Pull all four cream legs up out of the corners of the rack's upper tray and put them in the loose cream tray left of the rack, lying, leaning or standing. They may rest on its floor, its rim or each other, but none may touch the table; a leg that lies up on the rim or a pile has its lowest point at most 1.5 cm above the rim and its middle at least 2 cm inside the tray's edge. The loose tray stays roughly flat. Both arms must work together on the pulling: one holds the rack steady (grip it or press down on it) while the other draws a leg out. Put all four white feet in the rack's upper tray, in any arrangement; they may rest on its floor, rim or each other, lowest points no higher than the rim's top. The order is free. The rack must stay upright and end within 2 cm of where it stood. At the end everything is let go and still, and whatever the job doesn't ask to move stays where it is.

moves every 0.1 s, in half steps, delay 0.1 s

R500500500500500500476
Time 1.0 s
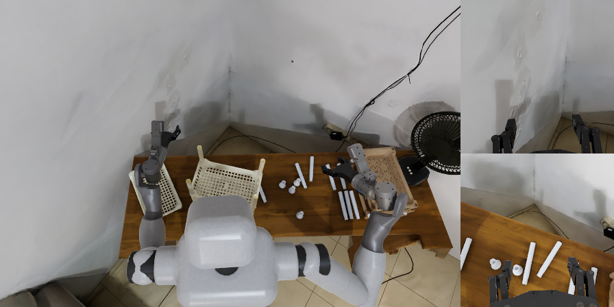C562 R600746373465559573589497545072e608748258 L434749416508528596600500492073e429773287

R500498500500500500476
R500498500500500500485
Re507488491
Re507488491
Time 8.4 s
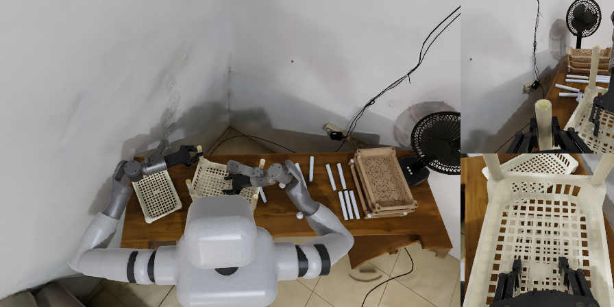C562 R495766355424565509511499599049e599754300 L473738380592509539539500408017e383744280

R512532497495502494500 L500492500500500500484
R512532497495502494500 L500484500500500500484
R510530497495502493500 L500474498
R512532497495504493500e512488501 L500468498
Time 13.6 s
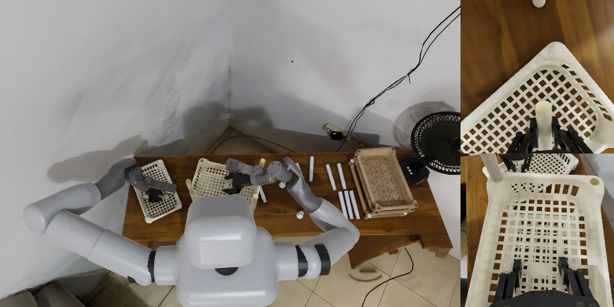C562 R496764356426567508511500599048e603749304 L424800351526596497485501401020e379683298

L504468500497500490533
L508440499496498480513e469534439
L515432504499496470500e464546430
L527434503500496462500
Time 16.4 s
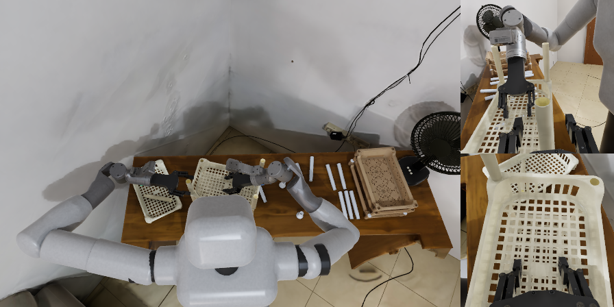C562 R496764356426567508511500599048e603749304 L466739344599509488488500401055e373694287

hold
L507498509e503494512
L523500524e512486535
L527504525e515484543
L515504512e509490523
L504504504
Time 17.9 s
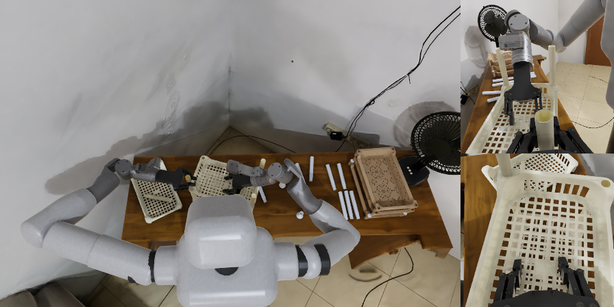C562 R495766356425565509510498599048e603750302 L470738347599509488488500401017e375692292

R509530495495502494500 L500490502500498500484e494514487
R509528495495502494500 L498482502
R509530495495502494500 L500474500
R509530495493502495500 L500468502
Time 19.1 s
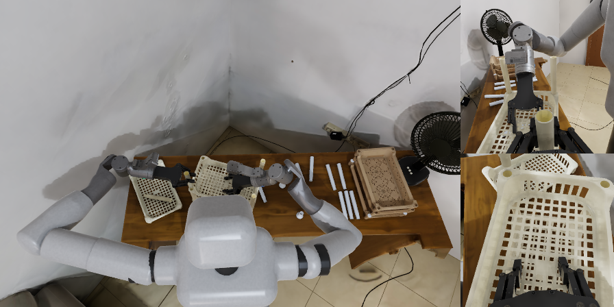C562 R495766356424565509511498599048e604748302 L470730348599509489489499401017e373693287

R502492500 L500474500
R500488500 L500480498e497510490
R498488500e505488511 L500488498e497510494
R498494498e505490507
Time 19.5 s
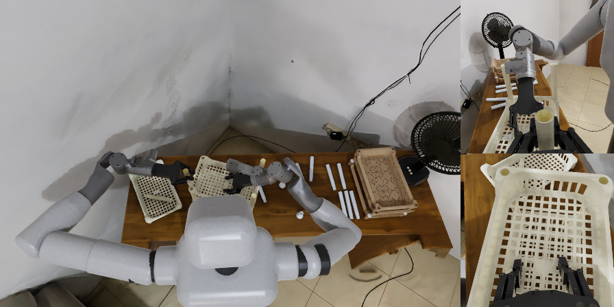C562 R496765356426567509512500599048e604748304 L470725348599509489489500401017e373693285

L502502496
hold
hold
hold
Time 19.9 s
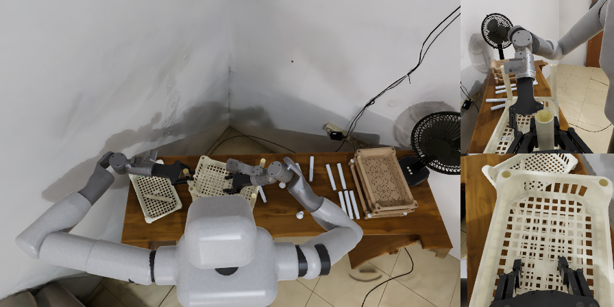C562 R496764356426567509511500599048e604747304 L470725347599509488488500401017e373694285

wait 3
L498502500e500498502
L494506503500500502490e500498500
L488510503501498506490e500496496
L482514504501496508490e499496490
L477518507503494510490e498496486
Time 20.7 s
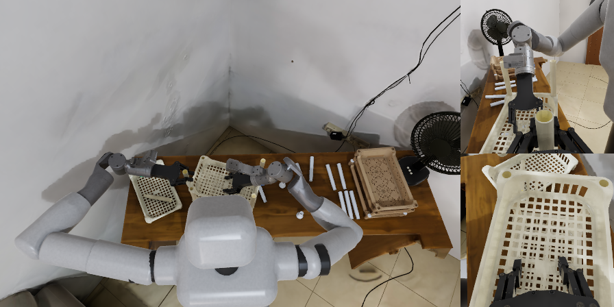C562 R496764355426567509511500599048e604747304 L468727347599511489489500401017e373693284

L473522507503494512490e498496484
L467524510502492514490e498496480
L463528510502492514490e498498478
L459530511502490516490e497500476
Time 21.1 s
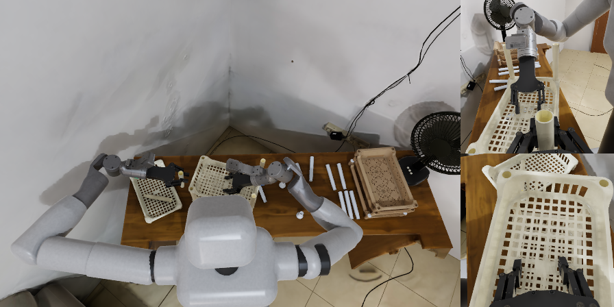C562 R496764355426567509511500599048e604747304 L463733348598520493493500400017e372693281

L455534509502490516490e497502472
L453534509502490516490e497506472
L453538507502488516490e497508472
L455538507502488514490e497510472
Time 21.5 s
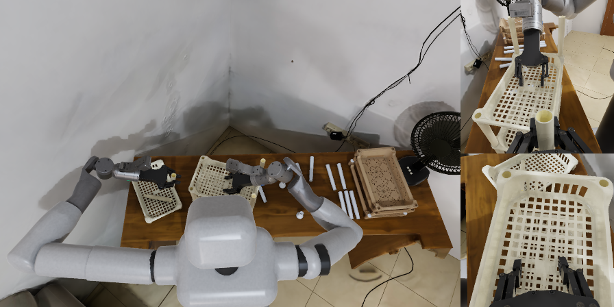C562 R496764355426567509511500599048e604747304 L454741350595532500500500400017e371694276

L457540507502490514490e497516476
L458542507502492516490e498520478
L462542506500492514490e498522482
L466544506500492514490e498524484
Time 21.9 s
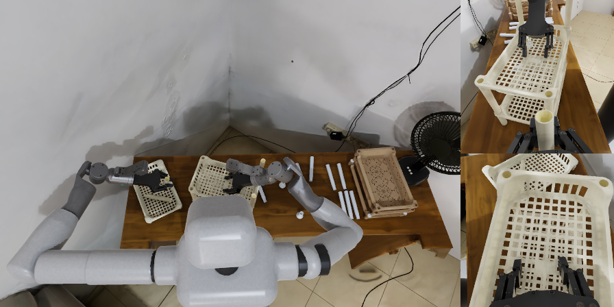C562 R496764356426567509511500599048e604747304 L445750350590543506506501400017e371697271

L470546505500494514490e499526488
L477544507501496512490e499528494
L481546508502498514490e500526500
L485548508500500514490e499528506
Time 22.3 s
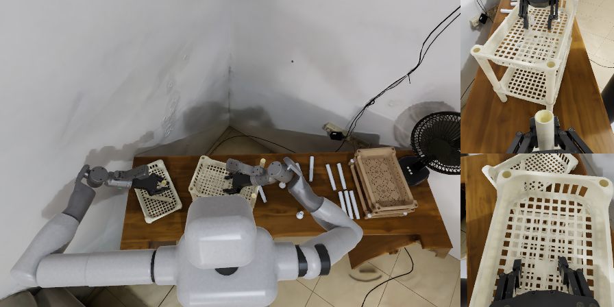C562 R496764356426567509511500599048e604747304 L440761350585552508509501400017e371702269

L489546509500502514490e499526510
L493546509500504516490e500522514
L495542509502504516490e500514518
L493540513502506518490e501510522
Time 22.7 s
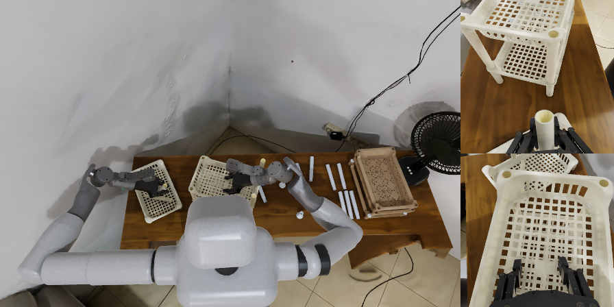C562 R496764356426567509511500599048e604747304 L437772351578562506507501400017e371707271

L491540513502506520490e501508526
L490534515502508520490e501502528
L486530516502508522490e501498528
L484528518504508522490e503496528
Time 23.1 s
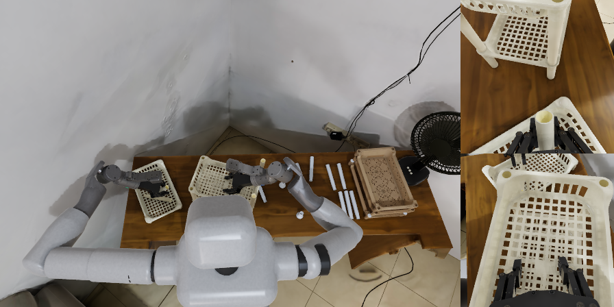C562 R496764356426567509511500599048e604747304 L435781353568573503502503400017e371709276

L480524520504506522490e503494526
L476522519504506522490e503490526
L474518521504506522490e503488524
L472514519504506522490e502488522
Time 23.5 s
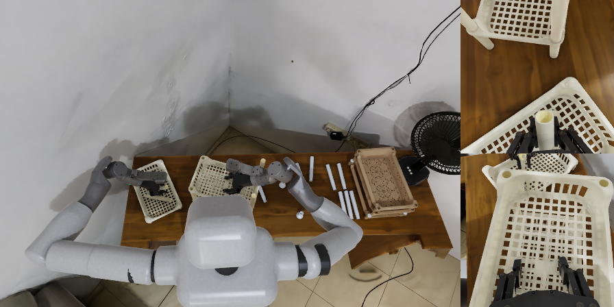C562 R496764356426567509511500599048e604747304 L431787356556583502496505400017e372708281

L470510520504504520490e502486518
L470506518504504518490e502484514
L472504517504504516490e501486512
L474502515504502514490e501488510
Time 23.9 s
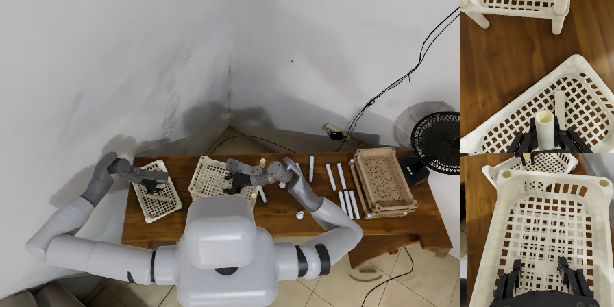C562 R496764356426567509511500599048e604747304 L425789359544590502491507401017e372705285

L477502511503500512490e501490506
L483500510503500508490e500492504
L493498505e500494504
L496498504e500498502
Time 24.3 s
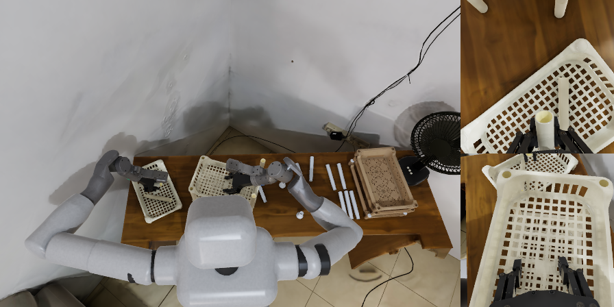C562 R496764356426567509511500599048e604747304 L422790361538593503490508401017e372704286

L496498502
hold
hold
hold
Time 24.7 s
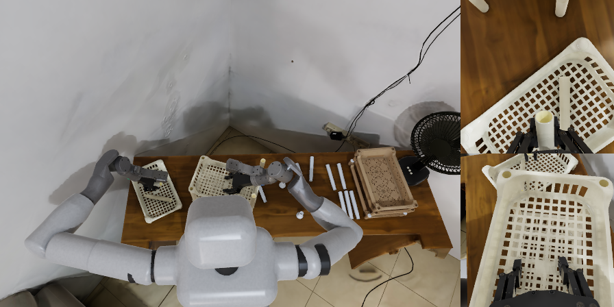C562 R496764355426567509511500599048e604747304 L422790362537593504490508401017e372703287

L502508500498500504490e501498508
L507528495495502511490e507492525
L513548486494506519490e513482545
L506554481493508527490e516474551
L494546481495506527490e517472546
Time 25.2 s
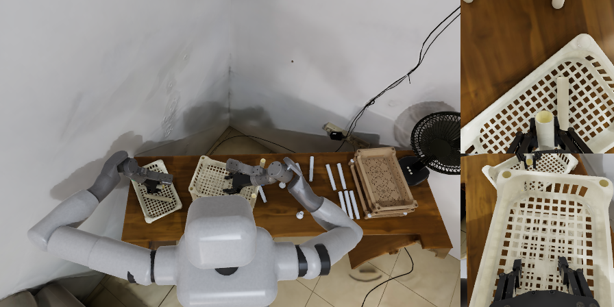C562 R496764355426567509511500599048e604747304 L422797360528596500488504401017e374701292

L491528489498504518490e514478531
L493510495499502508490e506488513
hold
hold
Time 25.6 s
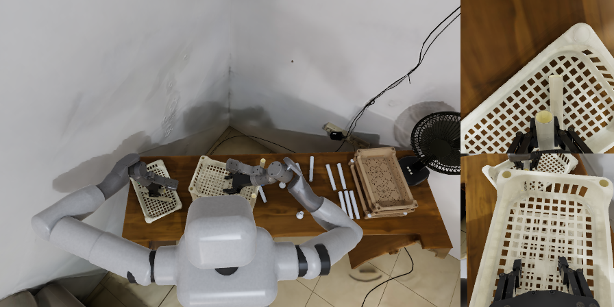C562 R496764355426567509511500599048e604747304 L421802358517598498486501401017e376698297

hold
hold
L502498500500500500540
L500496500500500500540
L510462501499498490533
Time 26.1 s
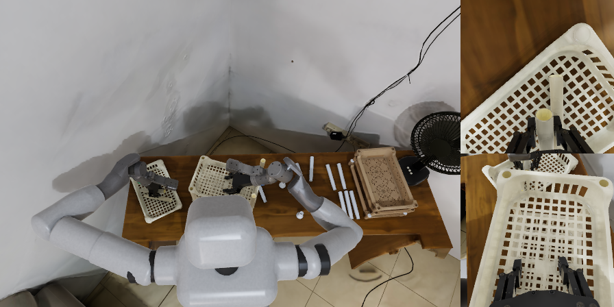C562 R496764355426567509511500599048e604747304 L421802358517598498485501401032e376697297

L518430500498496480513
L542410511501494470500
L562406515500492464500
L570406516500492462500
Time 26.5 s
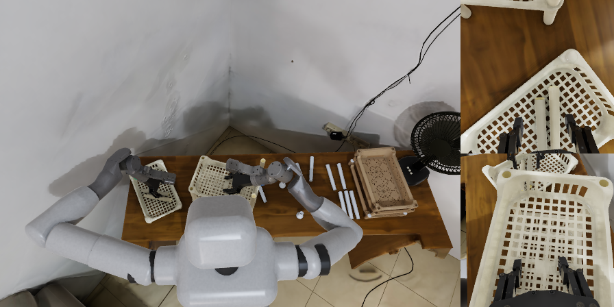C562 R496764355426567509511500599048e604747304 L428788358534594496489500401055e374697292

L570408516500492462500
L570410516500492462500
L570410516500492462500
L570412514500492464500
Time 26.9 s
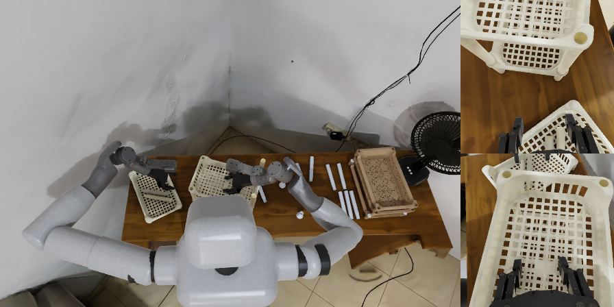C562 R496764355426567509511500599048e604747304 L444769360559580497494501400055e374696290

L570412514500492462500
L570418512498496462500
L570426510498500462500
L566440511498508464500
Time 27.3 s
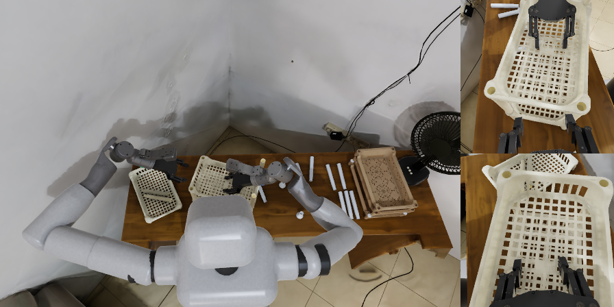C562 R496764355426567509511500599048e604747304 L460751362580560499499500400055e374696292

L561450509496514464500
L557460508494516466500
L553468508496518468500
L553470508496520468500
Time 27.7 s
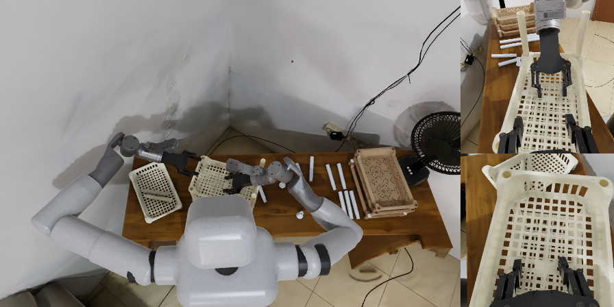C562 R496764355426567509511500599048e604747304 L473740364592537489488499401055e377697300

L551472508496520468500
L529486507498510482500
L509502505
hold
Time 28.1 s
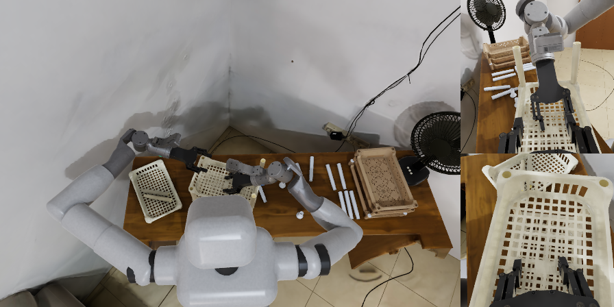C562 R496764355426567509511500599048e604747304 L481735365595521478478501403055e382699310

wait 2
R502498500498500502500e500502498
R506492497497500508500e502508482
R514484496496502517500e508514461
R526480495497504523500e511516440
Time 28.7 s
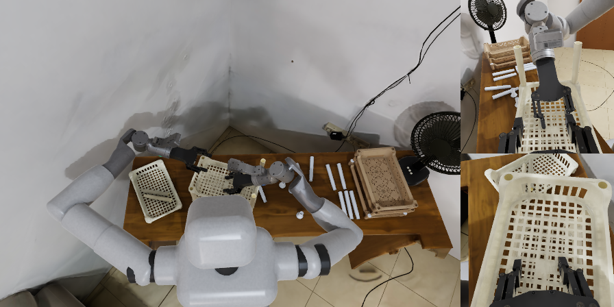C562 R496763355423564508511501599048e605748301 L481735365595521479478500402055e382699310

R540478493497506525500e513516424
R553480492497508525500e516512414
R564480493499508524500e518504407
R571484490502508520500e518494407
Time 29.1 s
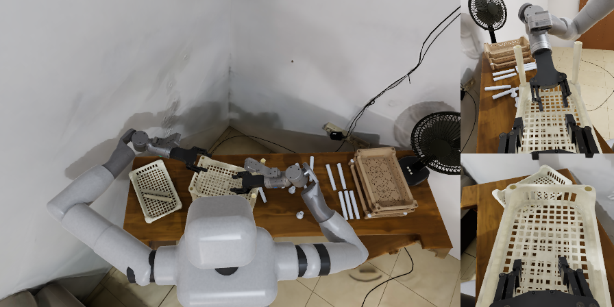C562 R504757354413549510514504599048e608750287 L481735365595521479478500402055e382699310

R573488490504510516500e516488412
R571492486505508509500e513482420
R561494485505506506500e513480434
R547496487504504504500e508480451
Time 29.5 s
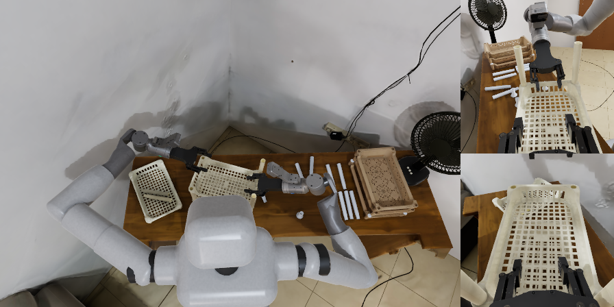C562 R518754352409539516518501598048e610748271 L481735365595521479478500402055e382699310

R529498489e507486469
R511500495e503494488
hold
hold
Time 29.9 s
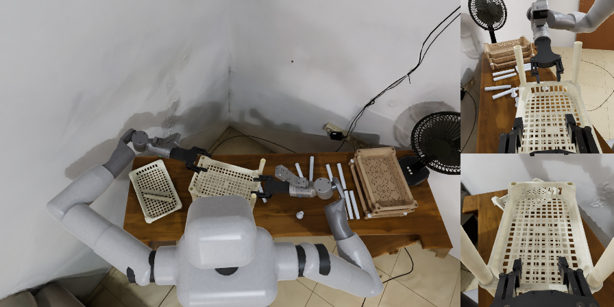C562 R523754350409538518520500598048e612745265 L481735365595521479478500402055e383699310

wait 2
L521502504e510502515
L580510515500502496500e533508546
L653516517499504492500e566518583
L702518505497504488500e592530598
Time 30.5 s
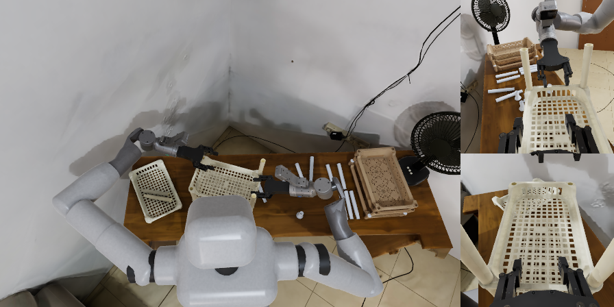C562 R523754350409538518519500598048e612745265 L492736368596519480479501402055e387700316

L712512486496504486500e601538591
L688506470494504487500e597540571
L623500470495502489500e565528543
L551498484495502494500e528512517
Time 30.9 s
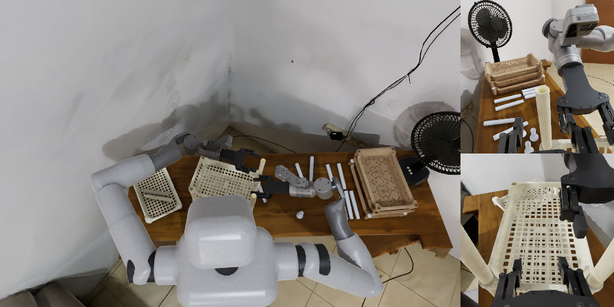C562 R523754350409538518519500598048e612745265 L530738366597511478478501402055e404706332

L511500495
hold
hold
hold
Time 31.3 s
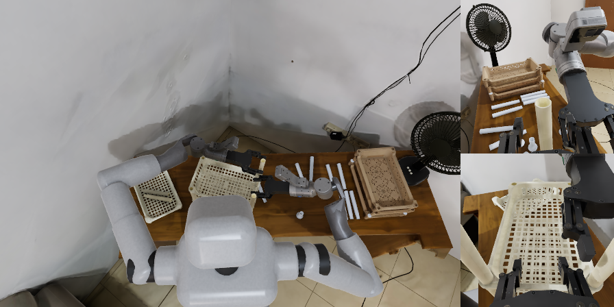C562 R523753350409538518519500598048e612745265 L534738365597509478478500403055e408708334

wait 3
R500512500 L498498500500500500460
R502524500 L496498500500500500460
R502532498 L496498500500500500460
R500532498e513482492 L496498502502498500476
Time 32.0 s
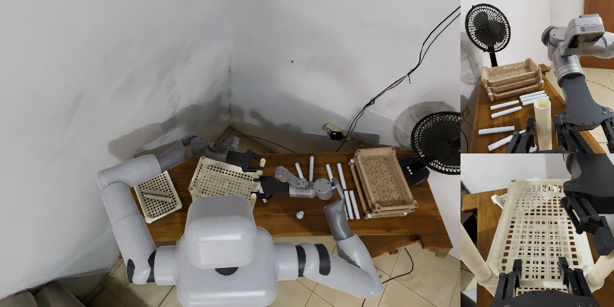C562 R523756350409538518519499598048e612745265 L534738365597509477477500403020e408708334

R500520498e518476498 L496498502502500500484
R505522493 L498498500500500500484
R507528493 L498498502500500500484
R507528495 L498490502
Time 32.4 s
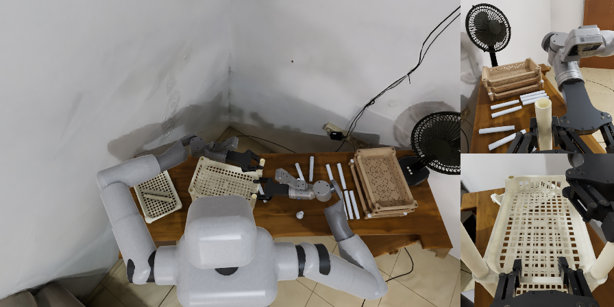C562 R523759350408536518519498598048e613743264 L533738365597509478477500403017e407708334

R506526497 L498482502
R506526497495502494500e512482501 L500472502
R506526497495502494500e514480500 L500466502
R508526499495502494500 L500464502
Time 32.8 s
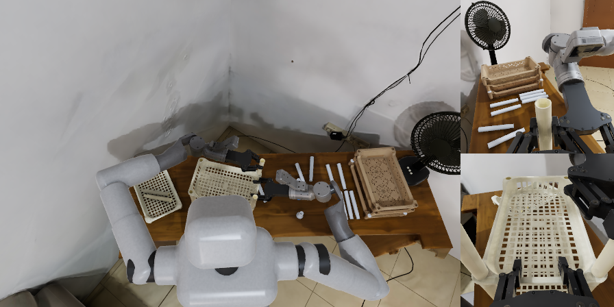C562 R523758349408534518519498598048e614742263 L533738365597511477477498403017e407707333

R508526499495502494500 L500460502
R508526501495502494500 L500456504503498494490
R508526501495502494500 L502452504503498494490
R508526501495502494500 L502458504503500494490
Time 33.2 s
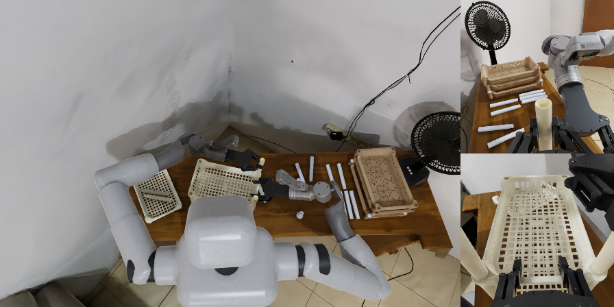C562 R523759350408534518519498598048e615741263 L533734365597510478478499402017e406706333

R502516498495500494500e511486505 L500478500
R500508500495500494500e511484509 L498474502
R500498500495500494500 L498470502
R498486500 L498474500
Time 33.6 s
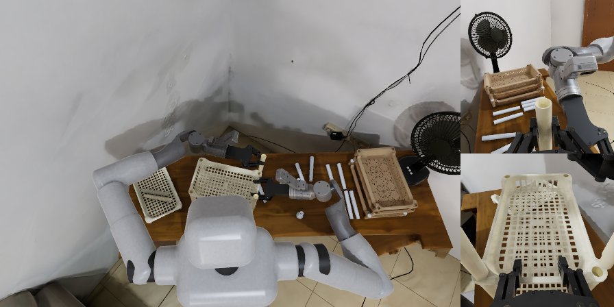C562 R524759350408536518519500598048e616739264 L533728365597508478478500403017e406704333

R498482500 L498480500
R498488500 L498488500
L498494500
L500496500
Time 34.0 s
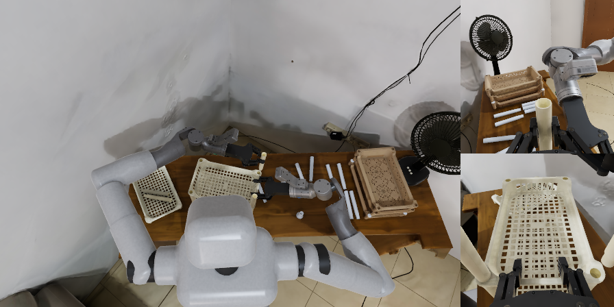C562 R523757350409537518519500598048e617738265 L533726365597508478478500403017e406702333

L500496500
L498496500
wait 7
L478508502505500509490e487488491
L415528512520502530490e458462469
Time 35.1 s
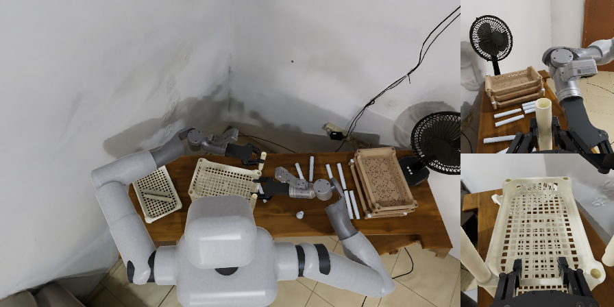C562 R523756350409537518519500598048e617738265 L533726365597510478477500403017e404701331

L336546527532500553490e426434438
L275542542532492567490e411426410
L255526538526486568490e413438393
L283508525518482554490e430458401
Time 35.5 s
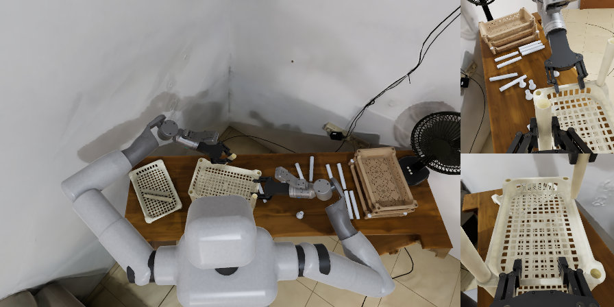C562 R523756350409537518519500598048e617738265 L497735370585550484476510403017e392691320

L360498512510486533490e458478430
L444496502503494512490e482492470
L488500499
hold
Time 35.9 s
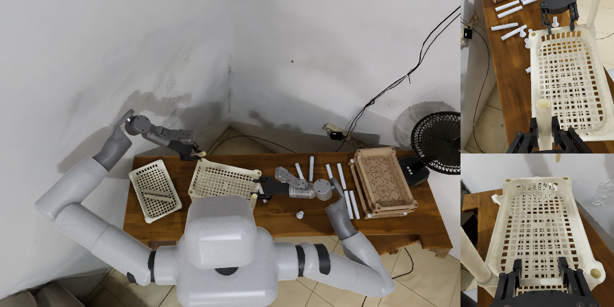C562 R523756350409537518519500598048e617738265 L473735372574567494481511402017e383686307

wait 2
L490520503500498504490e498502498
L463568510500492516490e496508496
L423628515500488532490e493516495
L388676507497486543490e491524495
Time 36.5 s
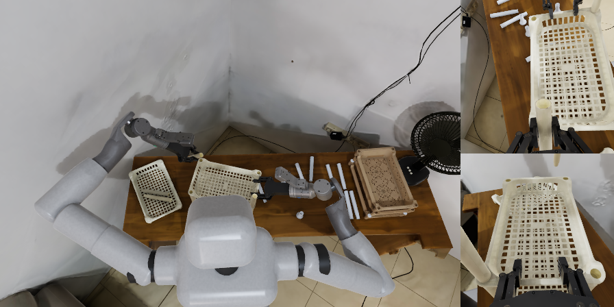C562 R523756350409537518519500598048e617738265 L467744374568573497484511402017e382687307

L364698489496488549490e489530493
L350698471494492553490e489532491
L350680455494496551490e489530491
L367650447495500543490e491524489
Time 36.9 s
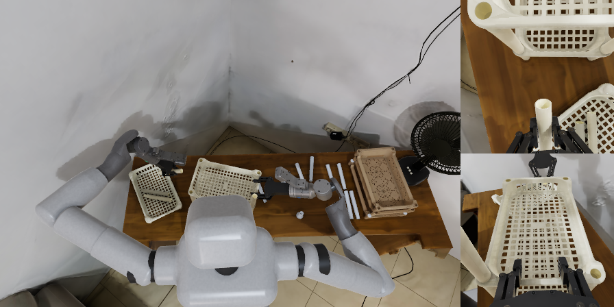C562 R523756350409537518519500598048e617738265 L439782373537593501487506401017e380692305

L396614450496504533490e493520491
L435568463496504521490e495514494
L476528481497500508490e498506498
L495508494
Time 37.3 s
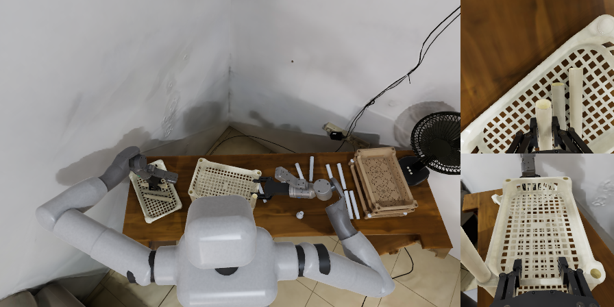C562 R523756350409537518519500598048e617738265 L420801365517598498485501401017e379695303

hold
hold
hold
hold
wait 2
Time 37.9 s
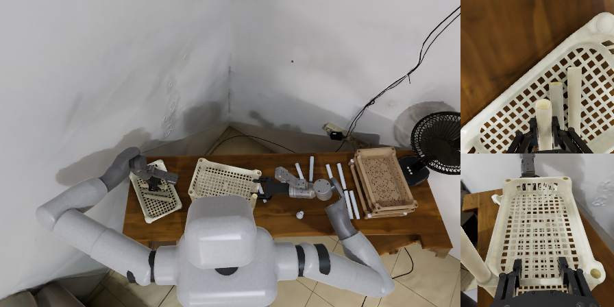C562 R523756350409537518519500598048e617738265 L420802365517599498485500401017e379695303

hold
L500498500500500500540
L500496500500500500540
L508466499499500490532
L514434496500498482512e481506460
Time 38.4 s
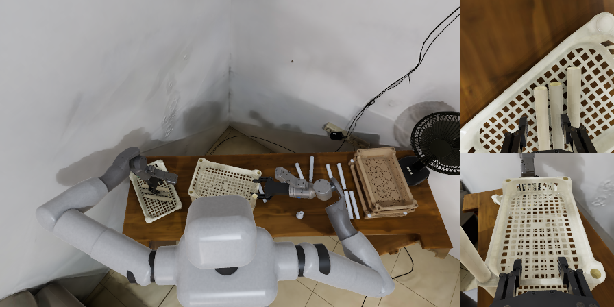C562 R523756350409537518519500598048e617738265 L421800363519598496485499401054e378696301

L534414496501494474500e476506448
L557410489500492466500
L567410486500492464500
L565412485502494464500
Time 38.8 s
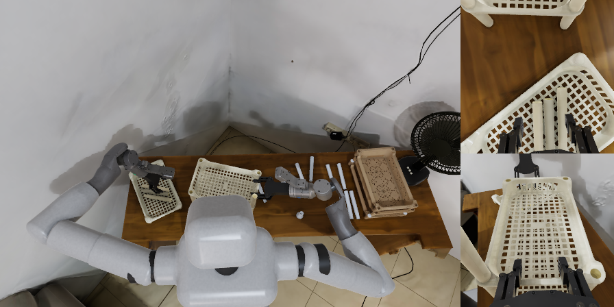C562 R523756350409537518519500598048e617738265 L429785361538592496490500400055e375696294

L566412482502494464500
L566414480500492464500
L566414480500492466500
L566414478500494466500
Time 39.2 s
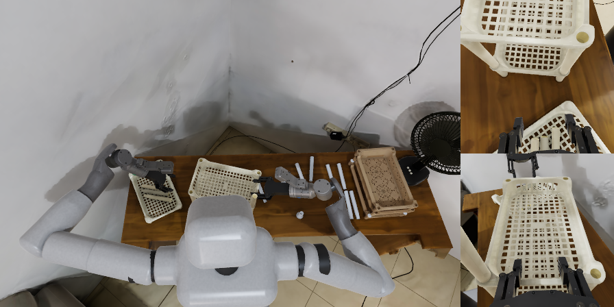C562 R523756350409537518519500598048e617738265 L443768357561579498496501400055e372698286

L568414478500496464500
L570416478500498464500
L574422475500502468500
L577426473498506468500
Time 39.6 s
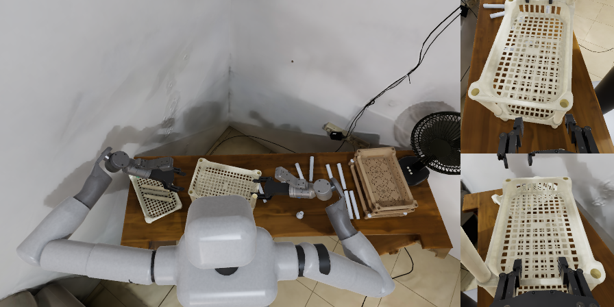C562 R523756350409537518519500598048e617738265 L458751352580560499499499400055e371699281

L583432470498512468500
L585438470499516470500
L589440466499518472500
L589442466499520472500
